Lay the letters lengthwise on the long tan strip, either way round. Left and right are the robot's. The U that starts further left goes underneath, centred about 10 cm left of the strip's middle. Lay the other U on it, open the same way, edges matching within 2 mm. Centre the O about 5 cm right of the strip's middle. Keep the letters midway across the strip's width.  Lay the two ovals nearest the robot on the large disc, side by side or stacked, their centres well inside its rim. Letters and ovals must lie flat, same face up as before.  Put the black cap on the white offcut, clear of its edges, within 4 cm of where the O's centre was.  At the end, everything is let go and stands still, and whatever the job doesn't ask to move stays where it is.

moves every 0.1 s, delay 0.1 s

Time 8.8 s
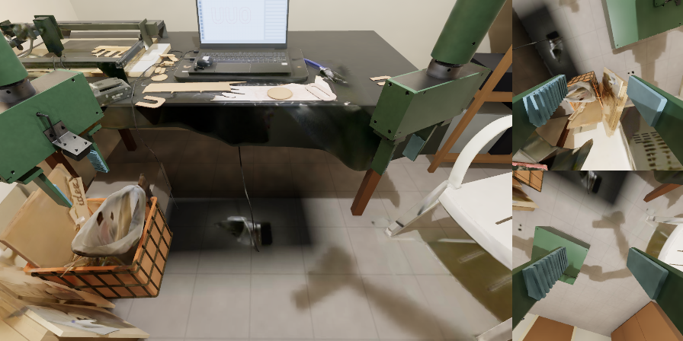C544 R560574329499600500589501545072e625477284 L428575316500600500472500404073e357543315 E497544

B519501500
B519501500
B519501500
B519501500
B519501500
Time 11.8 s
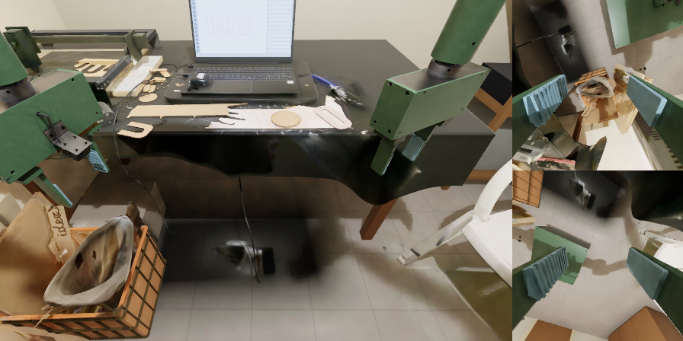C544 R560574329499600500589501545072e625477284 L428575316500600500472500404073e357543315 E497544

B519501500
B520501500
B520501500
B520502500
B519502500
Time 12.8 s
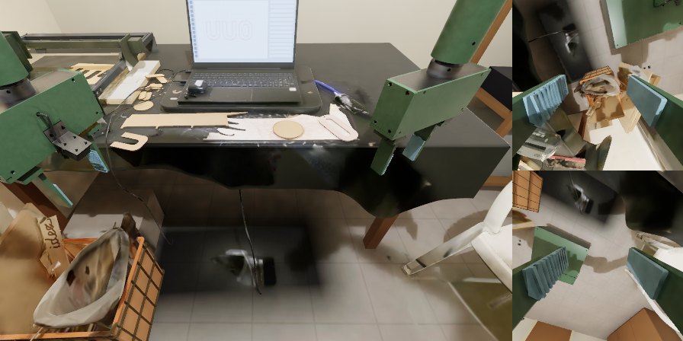C544 R560574329499600500589501545072e625477284 L428575316500600500472500404073e357543315 E497544

B519501500
B519501500
B519501500
B519501500
B519501500
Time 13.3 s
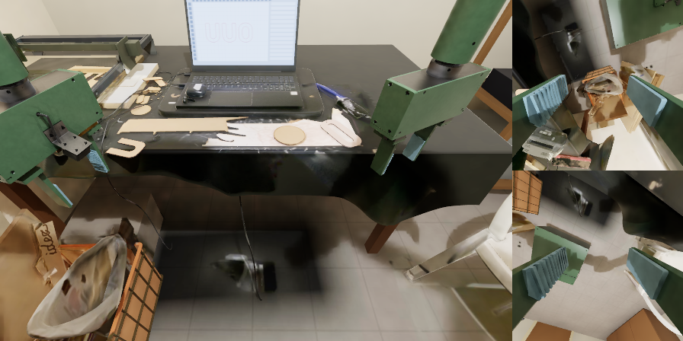C544 R560574329499600500589501545072e625477284 L428575316500600500472500404073e357543315 E497544

B519501500
B519501500
B519501500
B519501500
B520501500
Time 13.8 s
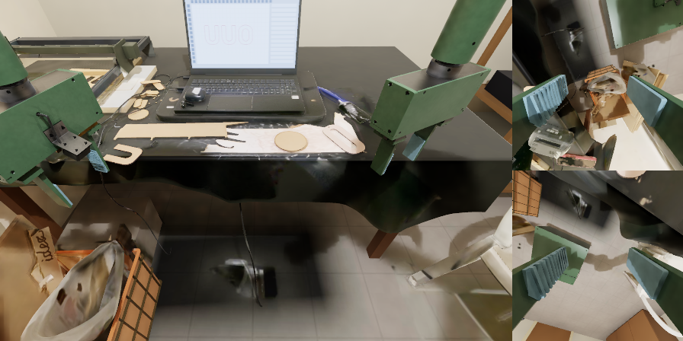C544 R560574329499600500589501545072e625477284 L428575316500600500472500404073e357543315 E497544

B520501500
B520501500
B519501500
B519501500
B519501500
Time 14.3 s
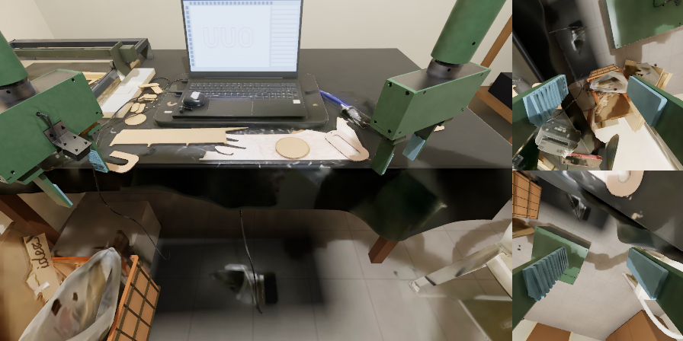C544 R560574329499600500589501545072e625477284 L428575316500600500472500404073e357543315 E497544

B519501500
B519501500
B519502500
B519502500
B519502500
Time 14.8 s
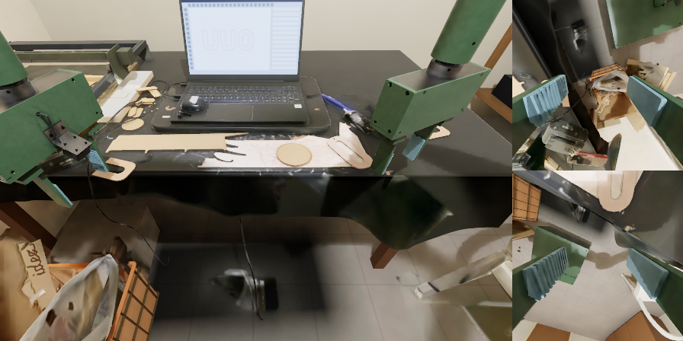C544 R560574329499600500589501545072e626477284 L428575316500600500472500404073e357543315 E497544

B519501500
B519501500
B519501500
B519501499
B520501499
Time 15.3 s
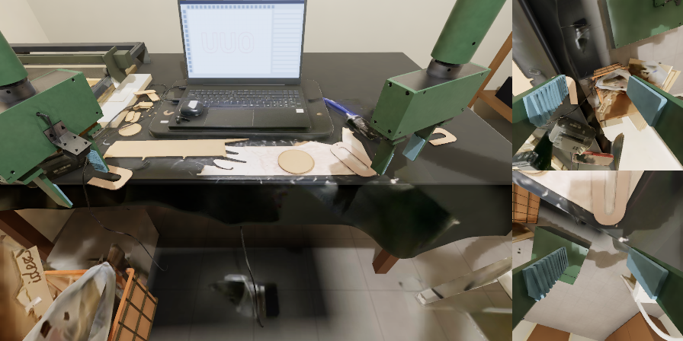C544 R560574329499600500589501545072e625477284 L428575316500600500472500404073e357543315 E497544

B520501500
B520501500
B519501500
B519501500
B519501500
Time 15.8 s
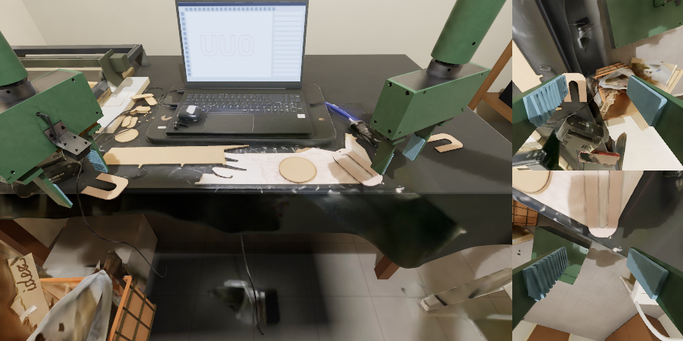C544 R560574329499600500589501545072e625477284 L428575316500600500472500404073e357543315 E497544

B519501500
B519501500
B519501500
B519501500
B519501500
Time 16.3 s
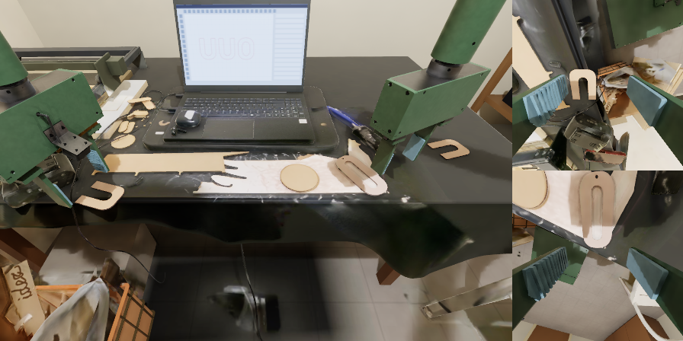C544 R560574329499600500589501545072e625477284 L428575316500600500472500404073e357543315 E497544

B519501500
B519501500
B519501500
B519501500
B514501500
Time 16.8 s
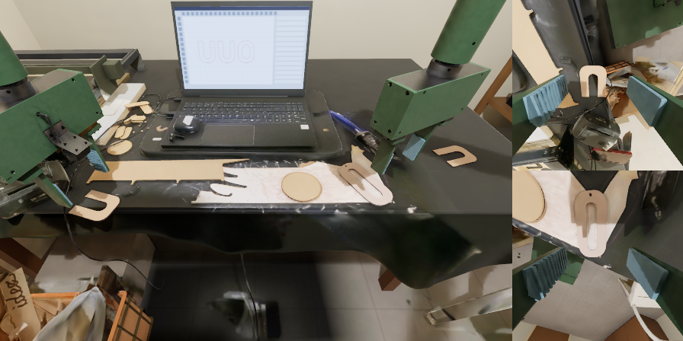C544 R560574329499600500589501545072e625477283 L428575316500600500472500404073e357543314 E497544

B509501500
B505501500
hold
hold
hold
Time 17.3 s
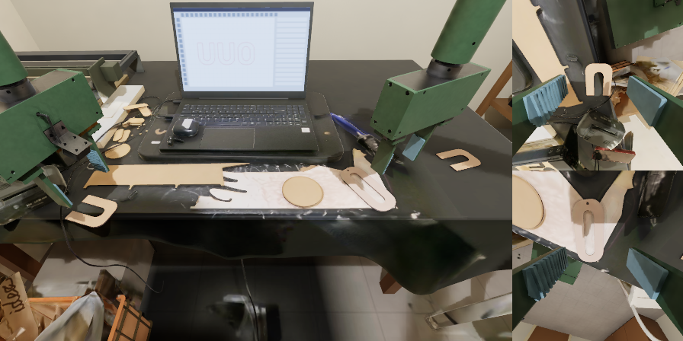C544 R560574329499600500589501545072e625477285 L428575316500600500472500404073e356543314 E497544

hold
R496505501 L496504500
R492510503 L492510501
R489517504 L488519501e480506487
R487522504 L485526502500500499500e474509483
R492521503 L489524501
R497520501 L495520500
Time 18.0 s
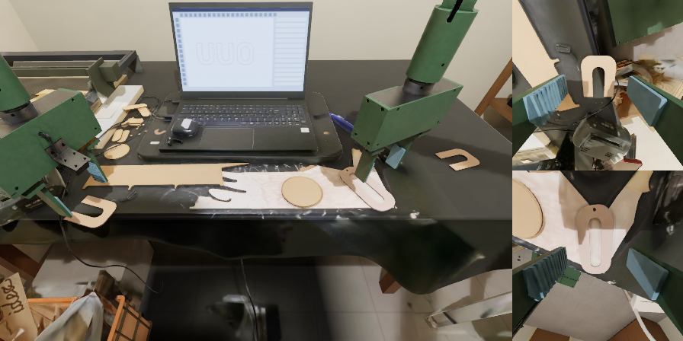C544 R555583331499600500589501545072e621479290 L423585317500600500472501404073e350547311 E497544

R499516500 L499516500
R500512500 L500512500
R500508500 L500508500e495497496
R500505500 L500505500e495494496
hold
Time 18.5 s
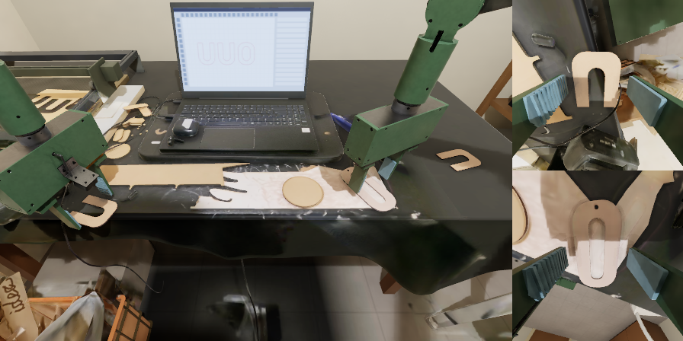C544 R555589331499600500589501545072e619480293 L423591317500600500471500404073e347551309 E497544

hold
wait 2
R500503499501500500500 L499503500501501500500
R500508499 L498507501
R501507499 L498506501
R501504500 L499504500
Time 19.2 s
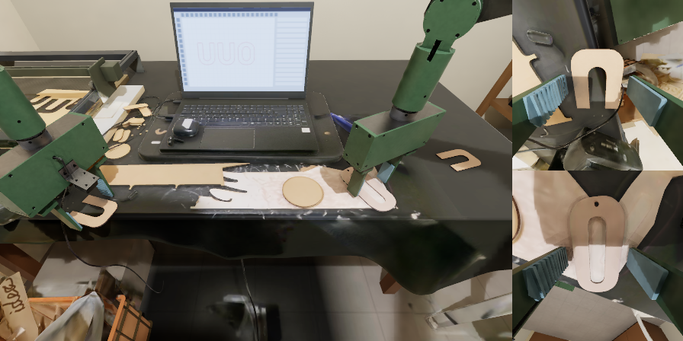C544 R555592331499600501589501545072e619481293 L422593317500600501470501405073e346551309 E497544

R500502500500500500478 L500501500500501500477
R500500500500500500478 L500500500500501500477
R500499500500500500492 L500500500500500500492
R500500500500500500493 L500500500500500500493
R500500500500500500493 L500500500500500500493
R500499500500500500493 L500499500500500500493
L500496500
L500494500
L501487501499496500490
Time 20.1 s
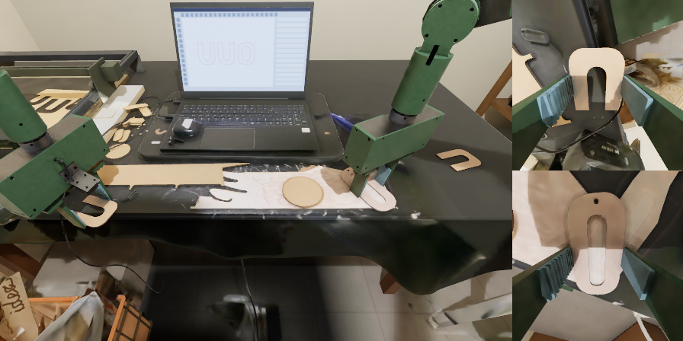C544 R555593331499600501589501545058e619481294 L422593317500600501469501405058e346551309 E497544

L501480502499492500490
L503476513500491500490
L505475523500491500490
L507484530500492500490
L508494534500492501490e513487507
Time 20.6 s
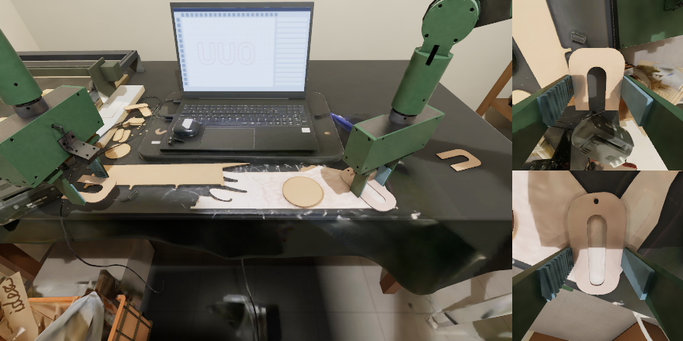C544 R555593331499600501589501545058e619481294 L424583325501600500484500401058e349545310 E497544

L508500534500491501490e512490507
L507503533500491500490
L505509521500494500490
L503513510500496500490
L501514504
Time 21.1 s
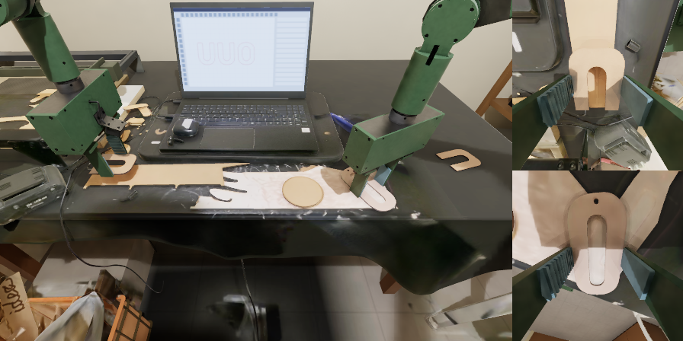C544 R555593331499600501589501545058e619481294 L427586340500600500499500400058e355543314 E497544

L500512501
L500508500
L500504500
hold
hold
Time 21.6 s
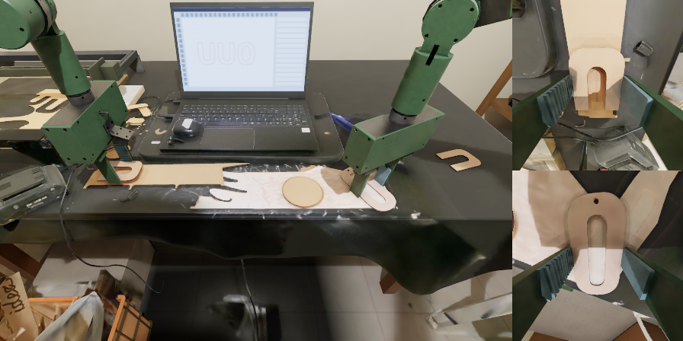C544 R555593331499600501589501545058e619481294 L428590340500600500499500400058e355545314 E497544

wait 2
L499503501
L497507501501499500490
L498506500
L499503500
L500501500500500500514
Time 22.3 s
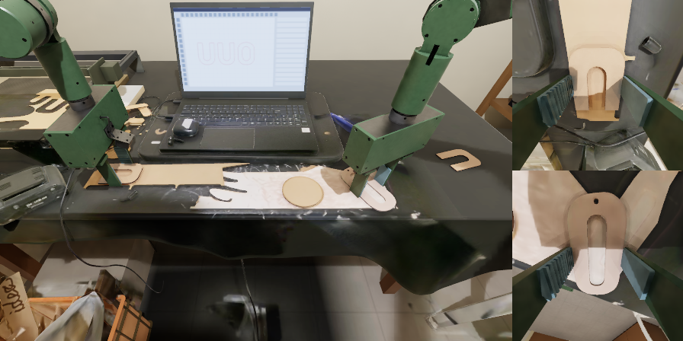C544 R555593331499600501589501545058e619481294 L427592340500600501500501400058e354547314 E497544

L500500500500500500510
hold
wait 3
L500497500
L500494500
L500486502500494500500
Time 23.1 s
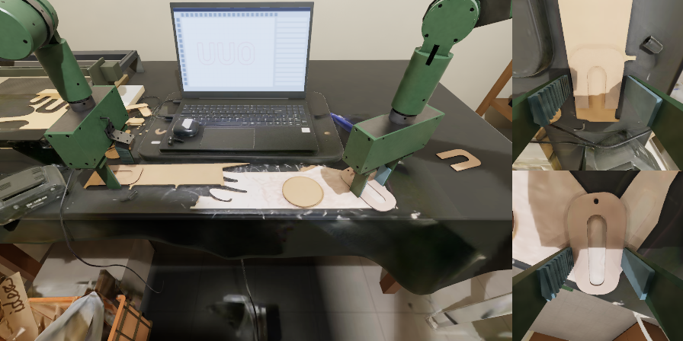C544 R555593331499600501589501545058e619481294 L427592340500600501500501400068e354546313 E497544

L499480503500488500500
L496479509499479499500
L495480515499471499500
L493485520500465499489
L492489523499460499489
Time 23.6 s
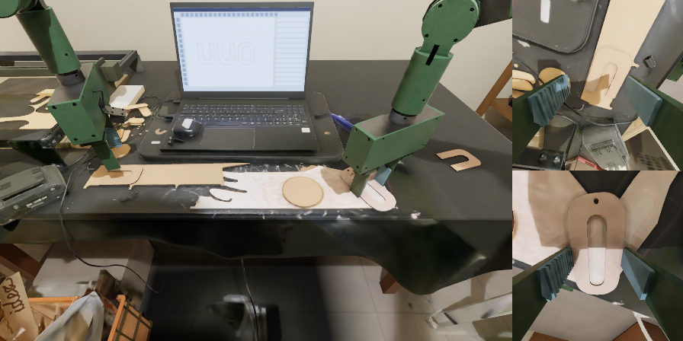C544 R555593331499600501589501545058e619481294 L425582347501600500546499411062e355540313 E497544

L491493524499459499484
L491496524499459499487
L491498525499459499484
L491499525500459499487
L491499525500462499491e504502503
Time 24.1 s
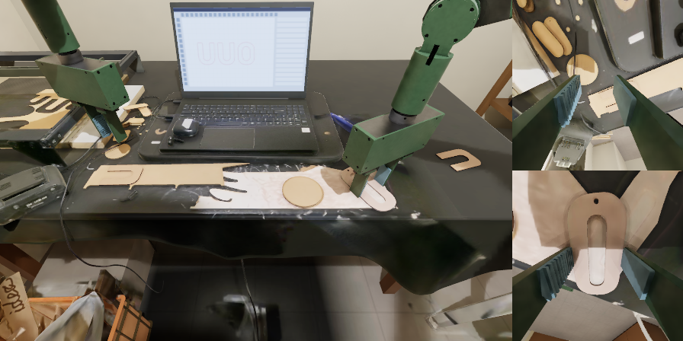C544 R555593331499600501589501545058e619481294 L420580360504600500596496473037e356536313 E497544

L491500525499466499494e506503505
L492503524499475499500
L491504524500482499500
L494509517500489500500
L496513510500495500500
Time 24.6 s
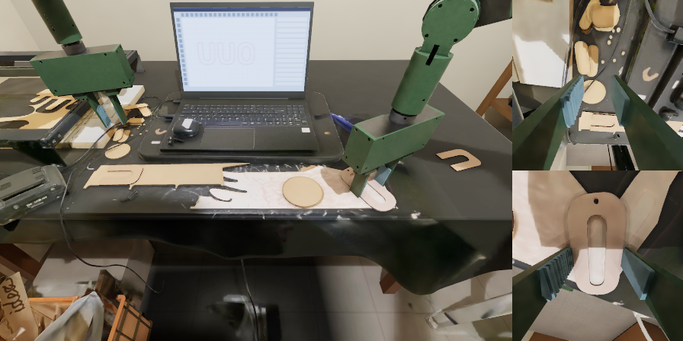C544 R555593331499600501589501545058e619481294 L415582373505600502598494517032e358537314 E497544

L499513504
L500512501
L500508500
L500505500
hold
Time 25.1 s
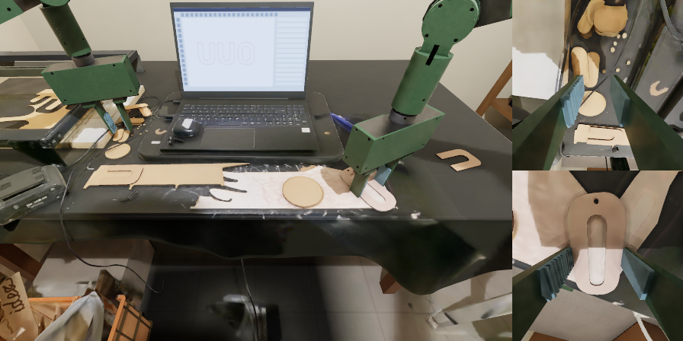C544 R555593331499600501589501545058e619481294 L416587374506600502598494518032e358540315 E497544

hold
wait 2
R500497500 L498502500499499500500
R500494500 L496505500499498500500
R498486500500494500490 L496509500
R496480501500488500490 L497512500500499500500
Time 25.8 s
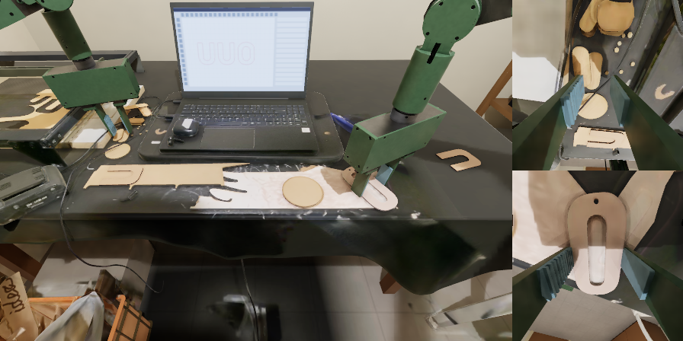C544 R555590331500600501587500549058e618481294 L415590374506600501598494520032e358541315 E497544

R482477502500486500490 L498511500
R469477502500485500490 L499507500
R455485503500484500490 L502503500
R446492504500484500490 L504500500
R443497503500484500490 L505500500
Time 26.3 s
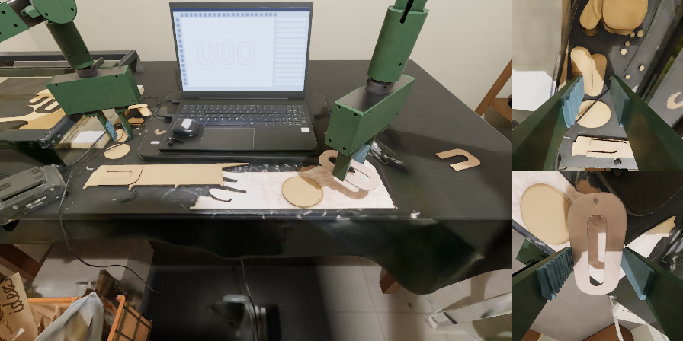C544 R537580334500600501570499572058e607481298 L414593374506600501598494521032e357543315 E497544

R443500504500484500490 L506500500
R444501504500484499490 L506500500
R443501503500485499490 L506500500
R443501502500485500490 L504495500
R443501503500484500490 L502491499
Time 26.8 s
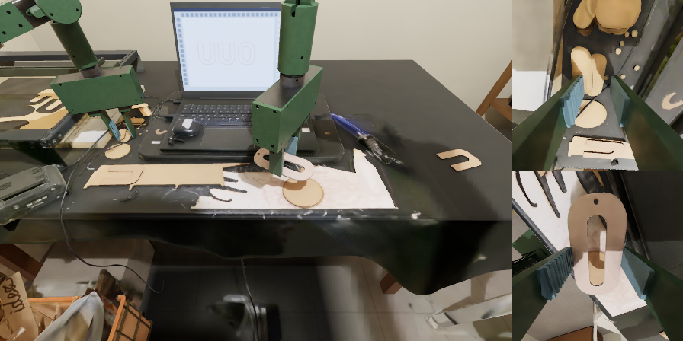C544 R506580337499600501546499589058e581488306 L417593375505600501598494521032e358542315 E497544

R443501503499484500490 L497491499500500499500
R443500504500484500490 L494491499501500498500
R445502503500484499490 L492495499501500497500
R446503502500485499490 L491500499501500497500
R454505501500485500490 L493504499
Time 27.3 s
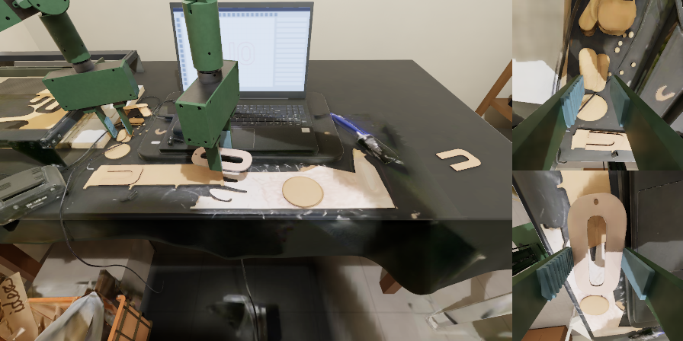C544 R476580340500600501517499599058e555501308 L414590374509600503597491521032e356542314 E497544

R463506500499484500490e463530497 L496506499
R476510500499490500490e476525501 L498503499
R487515499500496500490
R495514500
R499512500
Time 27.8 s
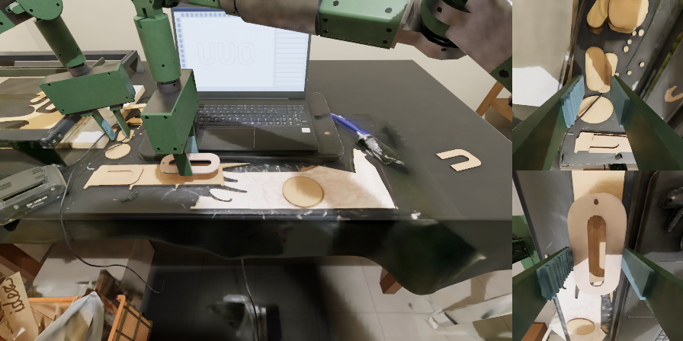C544 R464586340499600501500499600058e541511308 L413591373509600502597490521032e354543313 E497544

R500508500
R500505500
Re502506505
Re502505505
hold
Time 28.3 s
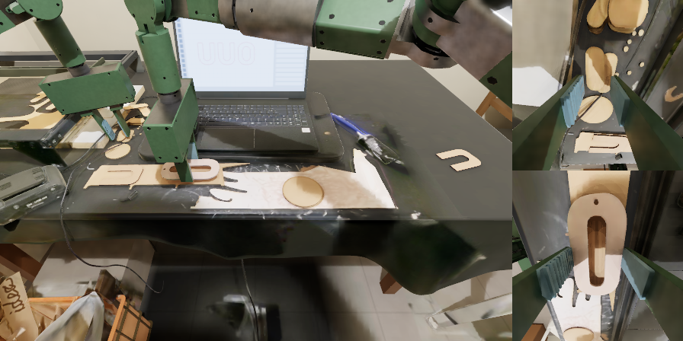C544 R464589341500600501500499600058e541514309 L413591373509600502597490521032e354543313 E497544

hold
hold
R501503500 L500504501500499499500
R501507500499500500490 L500508502500498499500
R500506501 L500507502
R500504500 L500505501
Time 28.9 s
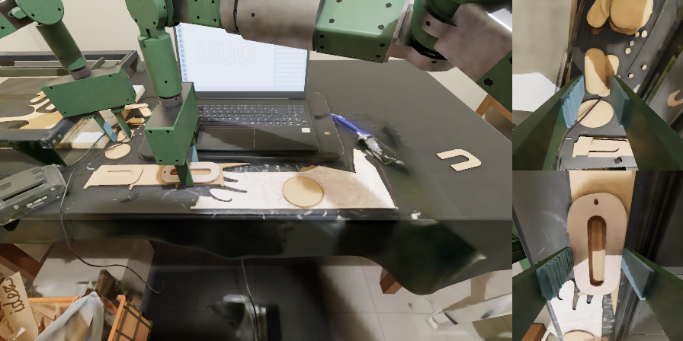C544 R464590340499600500500500600058e542515310 L413593374510599503597489522032e353544313 E497544

R500502500500500500514 L500502500500500500482
R500501500500500500510e501507505 L500500500500500500482
Re501507504 L501501500500500500493
L501501500500500500493
L500500500500500500493
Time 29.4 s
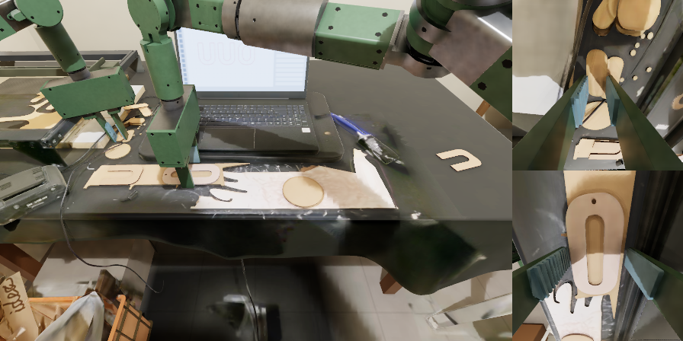C544 R465591341500600500500500600068e542517312 L412594374510599503597489523021e353545312 E497544

L500500500500500500504
R500496500 L501497500
R500493500 L501494500500500500490
R501487500 L501487500500504500490
R503480500500498500500 L501480499500508501504
